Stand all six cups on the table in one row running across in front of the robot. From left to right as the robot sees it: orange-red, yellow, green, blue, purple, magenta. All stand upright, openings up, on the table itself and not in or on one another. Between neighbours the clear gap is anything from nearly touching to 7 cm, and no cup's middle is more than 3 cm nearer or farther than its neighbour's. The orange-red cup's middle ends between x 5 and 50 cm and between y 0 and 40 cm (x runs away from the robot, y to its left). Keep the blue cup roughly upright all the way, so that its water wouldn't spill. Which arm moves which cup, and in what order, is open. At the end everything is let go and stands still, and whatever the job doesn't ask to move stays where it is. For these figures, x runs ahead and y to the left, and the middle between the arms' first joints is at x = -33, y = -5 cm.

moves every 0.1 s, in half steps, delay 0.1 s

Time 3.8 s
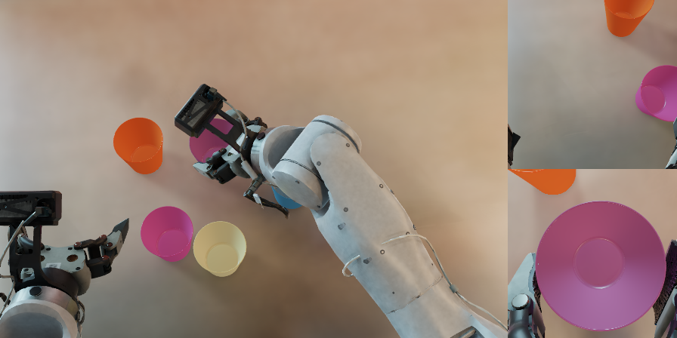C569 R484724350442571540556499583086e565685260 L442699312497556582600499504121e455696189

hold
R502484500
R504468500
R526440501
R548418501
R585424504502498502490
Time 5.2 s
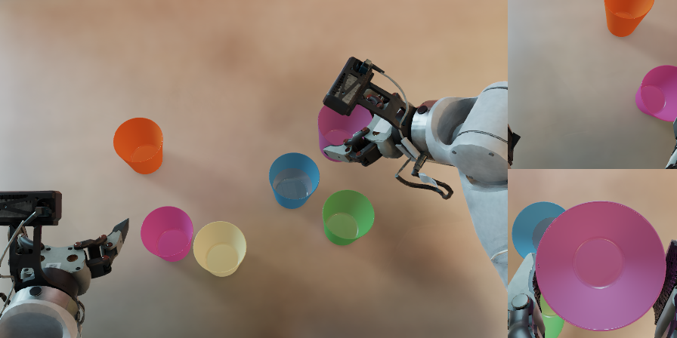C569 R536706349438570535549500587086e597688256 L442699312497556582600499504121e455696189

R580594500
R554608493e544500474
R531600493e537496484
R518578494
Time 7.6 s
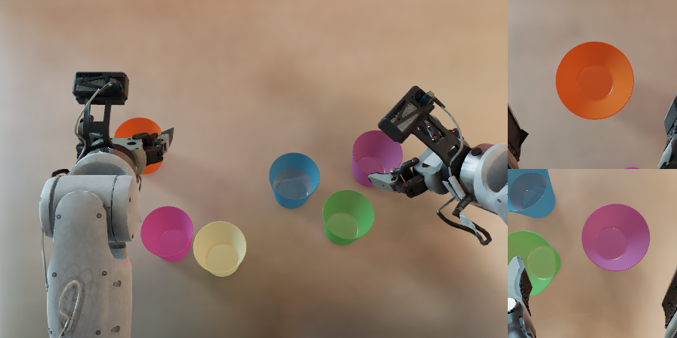C569 R550707340448571548568500574103e616687243 L455718353499571571600500501108e457687230

L500516502
Re508494503 L502506500
Re508494503
hold
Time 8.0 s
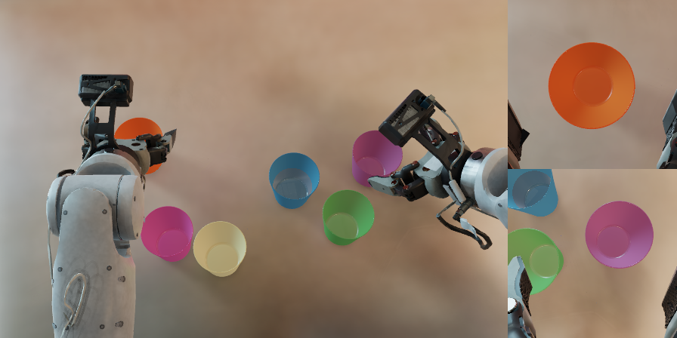C569 R550708339448571548568500574103e617687242 L455720353499571571600500501107e457687231

hold
hold
L498518504
L497534508
L496550504
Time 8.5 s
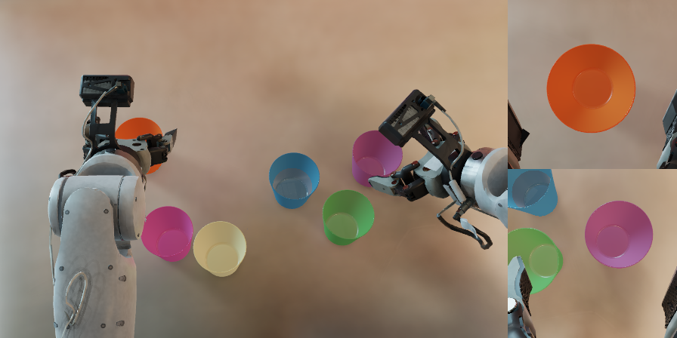C569 R550707340448571548567500574103e617687243 L455723354499571571600500501107e457687231

L498554504
L500546500
L502532498
L502512500498500500460
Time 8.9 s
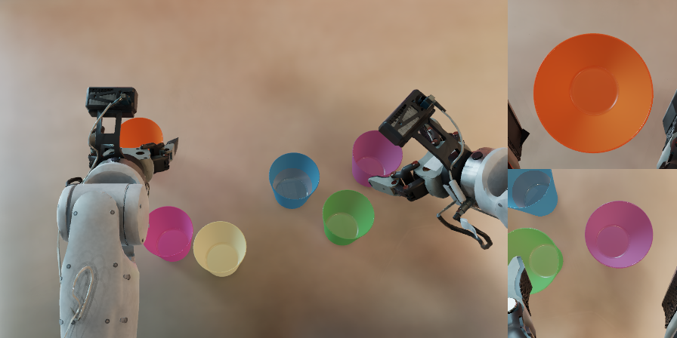C569 R550707340448571548568500574103e617686243 L454731355499570571600500501107e457687231

L502504500498500500460
L500490500500500500464
L500482500500500500473
L498468502502500500473
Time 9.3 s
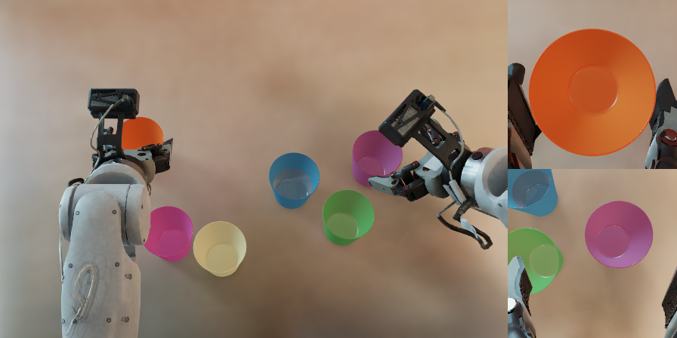C569 R550707340448571548568500574103e617686243 L455731355499571570600500501085e458687231

L498462502502500500473
L498466502
L498474500
L498484500
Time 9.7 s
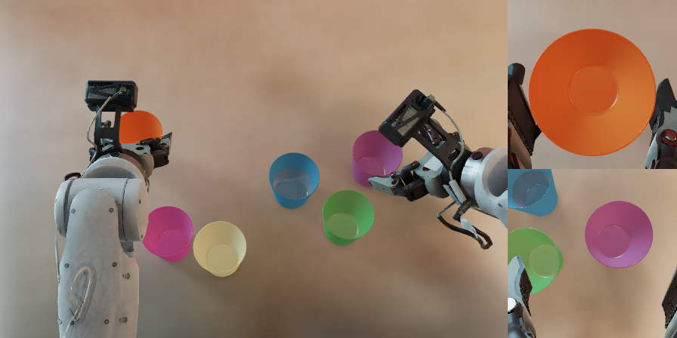C569 R550707340448571548568500574103e617686243 L455725355499571571600500501085e458687231

L496492502
L496498500
L496498500
hold
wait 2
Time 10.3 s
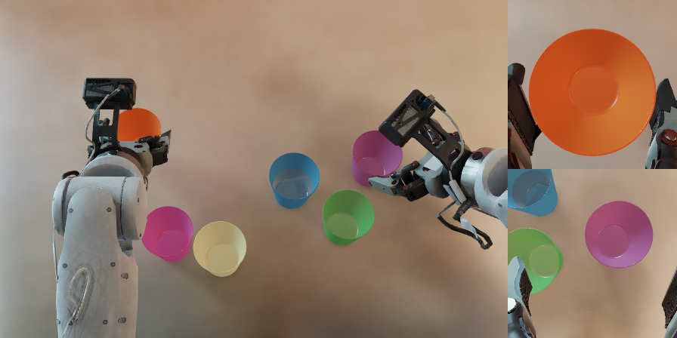C569 R550707340448571548568500574103e617686243 L455724355499571571600500501085e457687231

hold
L493488495
L487478489
L460480464
L438490440
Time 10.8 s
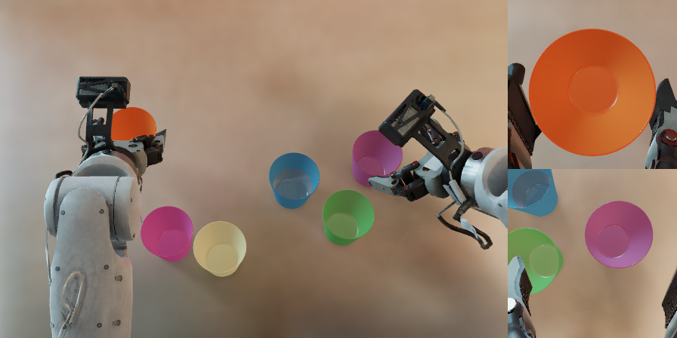C569 R550707340448571548568500574103e617686243 L452720352500570571600500500085e455688227

L416500420
L411504412
L407514411
L407522411
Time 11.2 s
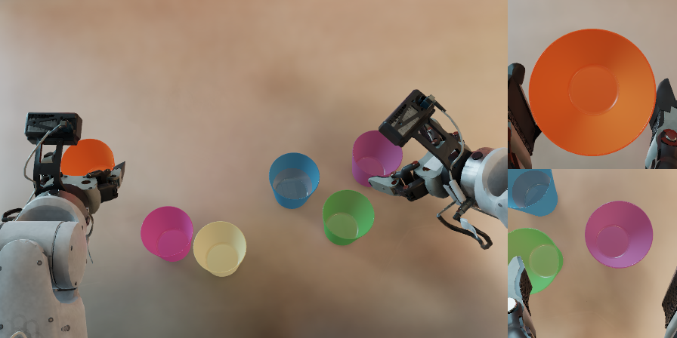C569 R550707340448571548568500574103e617686243 L434721335500570571600499500085e449692215

L422534425
L438542442
L466542465
L482542480
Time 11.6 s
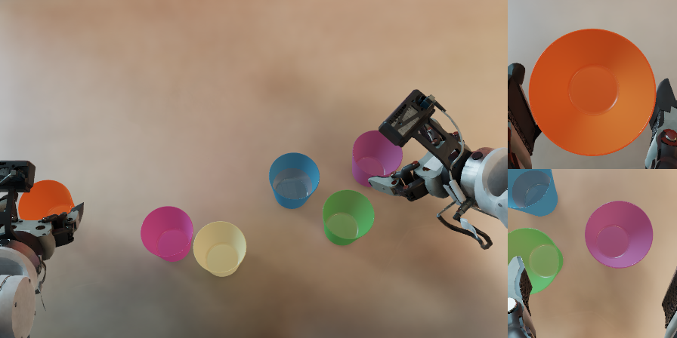C569 R550707340448571548568500574103e617686243 L422727324499570571600500501085e444693204

L497532492
L499524494
L500512498
L502508498
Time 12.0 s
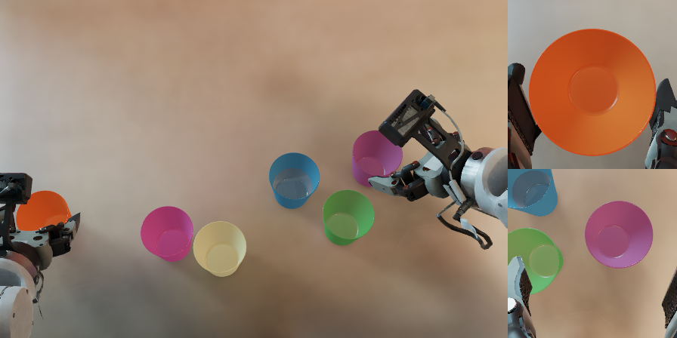C569 R550707340448571548568500574103e617686243 L421732323499570571600500501085e444693202

L502504500
hold
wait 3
R485500495 L500500500498500500521
R473500493498498498500 L500498500498500500521
